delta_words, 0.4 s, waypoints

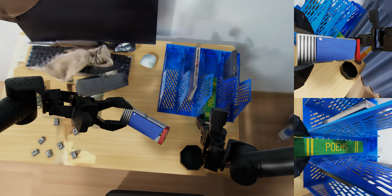R 242 994 269, 10 76 65, 99 -1 -15, 41. L -70 877 250, 84 53 6, -35 64 -68, 64. Camera 1071, 0 94 34, 100 0 0

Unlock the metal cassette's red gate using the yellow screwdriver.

R left 6 up 47 near 41 tipaway 0 open 1 L right 0 tipaway 0 close 41
